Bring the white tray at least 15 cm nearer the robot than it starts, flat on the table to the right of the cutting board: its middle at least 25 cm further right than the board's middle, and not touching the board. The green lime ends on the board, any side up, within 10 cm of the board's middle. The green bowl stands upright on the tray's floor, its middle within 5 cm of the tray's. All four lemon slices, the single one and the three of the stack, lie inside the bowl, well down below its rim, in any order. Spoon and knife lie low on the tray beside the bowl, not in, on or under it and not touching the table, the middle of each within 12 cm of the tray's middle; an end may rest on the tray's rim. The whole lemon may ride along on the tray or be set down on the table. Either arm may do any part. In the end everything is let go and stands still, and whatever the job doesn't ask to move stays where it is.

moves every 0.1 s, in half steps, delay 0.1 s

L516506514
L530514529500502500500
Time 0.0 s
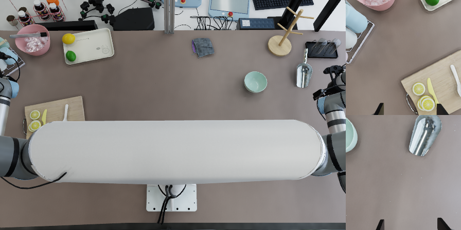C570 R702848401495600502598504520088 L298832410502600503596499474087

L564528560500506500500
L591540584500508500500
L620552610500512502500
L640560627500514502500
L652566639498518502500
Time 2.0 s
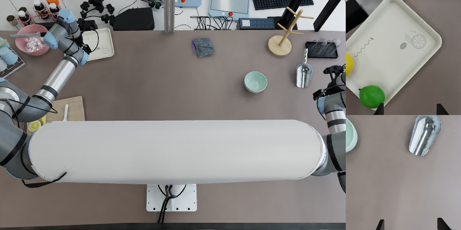C570 R702848401495600502598504520088 L376867482500600500583500444087

L547518537
L529512522
L518506513
L511504506
L508502503
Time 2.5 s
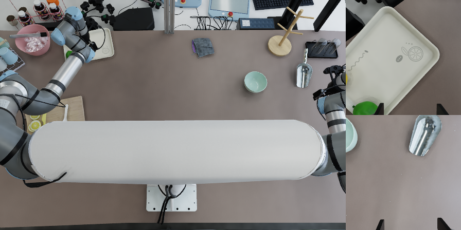C570 R702848401495600502598504520088 L382869488500600500582500443087

L506502501
L504500501
hold
hold
hold
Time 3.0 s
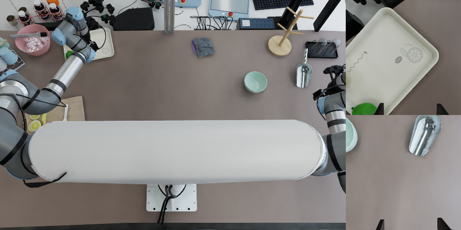C570 R702848401495600502598504520088 L383870488500600500582500443087

hold
L497518493500522500500
L495538489500546502500
L494554487500572500500
L488566484500590502500
L490572484500602500500
L490576484500608500500
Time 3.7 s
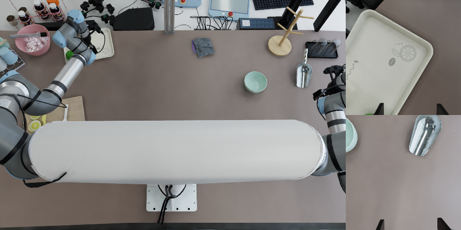C570 R702848401495600502598504520088 L383875487500600500565500424087

L492586487500590500500
L492592489500570500500
L495588493500546500500
L499582496500526500500
L498566498500514500500
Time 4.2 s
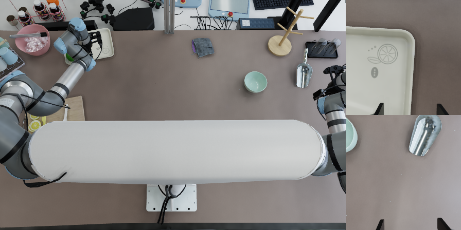C570 R702848401495600502598504520088 L382887485500600500527500404087

L498552498500506500500
L498534500
L498520500
L500512500
L500506500
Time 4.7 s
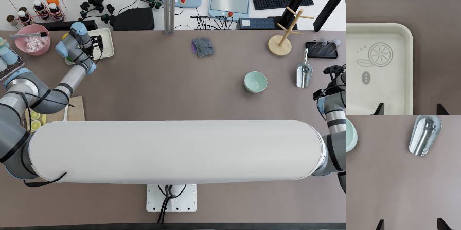C570 R702848401495600502598504520088 L381895485500600500523500403087

hold
hold
hold
hold
L500500500500500500460
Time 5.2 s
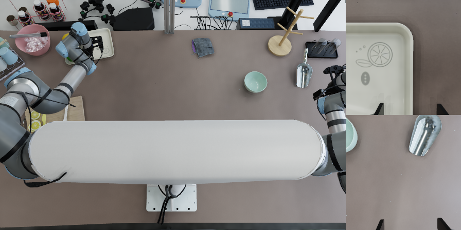C570 R702848401495600502598504520088 L381895485500600500523500403087

L500500500500500500460
L500500500500500500460
hold
L500500500500500500460
L500500500500500500460
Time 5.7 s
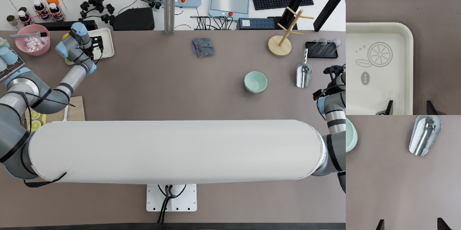C570 R702848401495600502598504520088 L381895485500600500523500403053

L500500500500500500460
L500500500500500500460
L500500500500500500461
L500500500500500500475
L500500500500500500489
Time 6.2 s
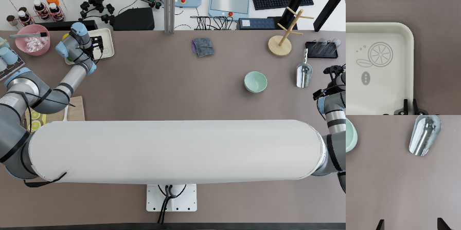C570 R702848401495600502598504520088 L381895485500600500523500403011

L500500500500500500489
L500500500500500500489
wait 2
L507494493
L512488486
L531488466
L544490446
L566494420
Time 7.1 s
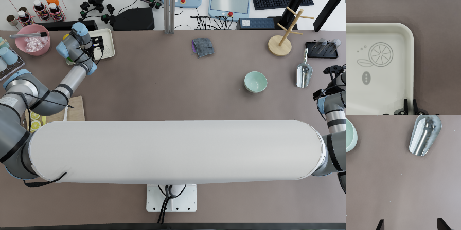C570 R702848401495600502598504520088 L383894484500600500523500403011

L583498399
L594498380
L601500369
L603498359
L603498355
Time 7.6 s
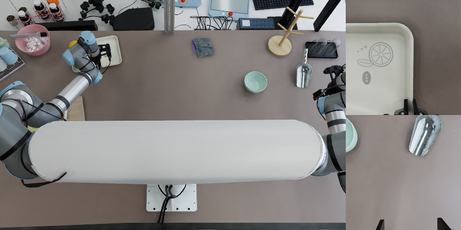C570 R702848401495600502598504520088 L396894469500600500523500403010

L602498351
L600498349
L597498346
L593498344
L589498341
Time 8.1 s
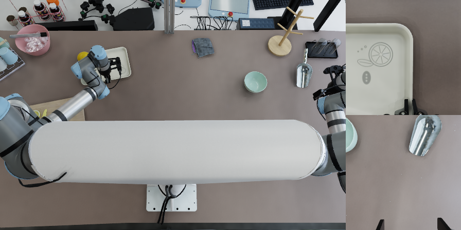C570 R702848401495600502598504520088 L411894447500600500523500403009

L585498340
L582498338
L580498338
L576498335
L572498335
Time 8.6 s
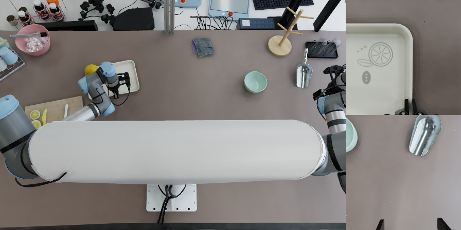C570 R702848401495600502598504520088 L425894423500600500523500403008

L568498334
L566498332
L560498337
L553500342
L544502361
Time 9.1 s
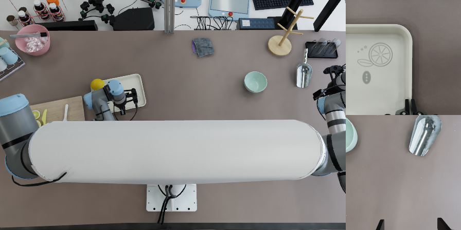C570 R702848401495600502598504520088 L435894399500600501523501403007

L500500500
L500500500
L490500529
L490498531
L486490524
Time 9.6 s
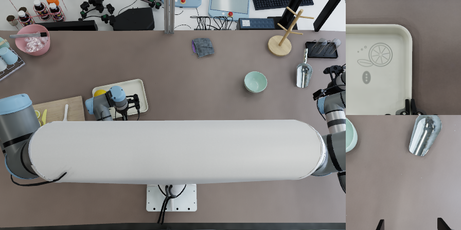C570 R702848401495600502598504520088 L438893393500600500523500403006

L488488516
L488488516
L492490513
L495492509
L497494508
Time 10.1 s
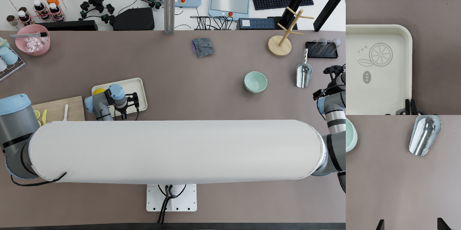C570 R702848401495600502598504520088 L437893395500600500523500403006

L497496506
hold
hold
hold
hold
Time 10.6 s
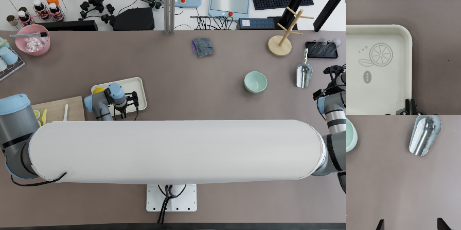C570 R702848401495600502598504520088 L436892396500600500523500403006

hold
L500502498500500500529
L502502498500500500529
L500480498500500500529
L500458498500500500529
L481422491500498500519
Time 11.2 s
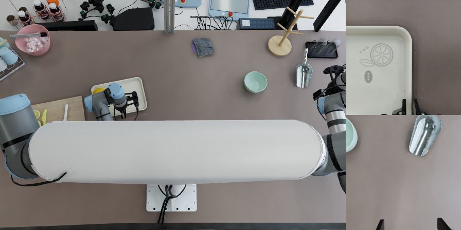C570 R702848401495600502598504520088 L436891395500600500523500403023

L459390488
L409398475500484500500
L364414460500470500500
L325446451500452500500
L302470444500438500500
